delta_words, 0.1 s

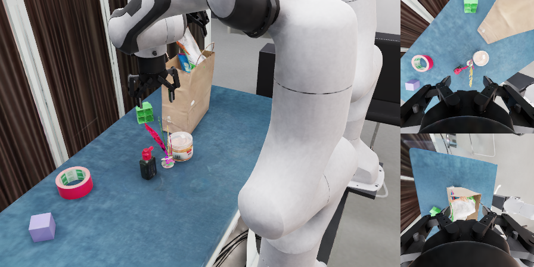R -34 450 1262, 24 96 -10, 88 -26 -39, 85. L -140 521 918, 1 100 0, 93 0 36, 85. Camera 764, -1 57 82, 100 2 0

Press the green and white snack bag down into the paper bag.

R right 23 up 7 near 13 ccw 1 tipleft 1 open 1 L right 0 tipaway 0 open 1
